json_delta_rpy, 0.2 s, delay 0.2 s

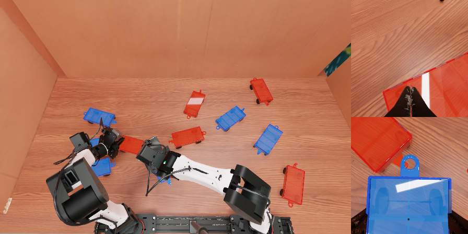R 257 154 78, 40 25 -88, 50 -86 -2, 71. L 343 322 78, 66 -53 -53, -65 -76 -4, 0. Camera 17 54 890, 48 2 -88, 1 -100 -2

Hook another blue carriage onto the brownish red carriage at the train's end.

{"right": {"position": {"x": 0.6, "y": -0.4, "z": -1.9}, "rotation": {"roll": 0.0, "pitch": -0.1, "yaw": -0.2}, "grip": 0.60}, "left": {"position": {"x": 0.6, "y": -0.6, "z": -0.8}}}
